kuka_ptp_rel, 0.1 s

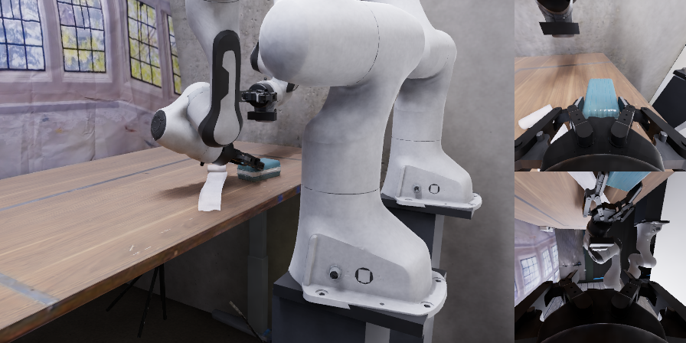R joints -6 36 -26 -110 68 59 -19, 481 -246 226, -14 99 1, -99 -14 0, 85. L joints -23 40 -7 -115 -91 123 107, 432 -206 46, -21 -88 -42, -97 23 0, 69. Camera -218 846 313, 50 -84 -23, -86 -51 0

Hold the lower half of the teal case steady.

L: PTP_REL {A1 0.06, A2 -0.19, A3 0.02, A4 -0.10, A5 0.06, A6 -0.19, A7 -0.17}
L: GRIP(28.5)
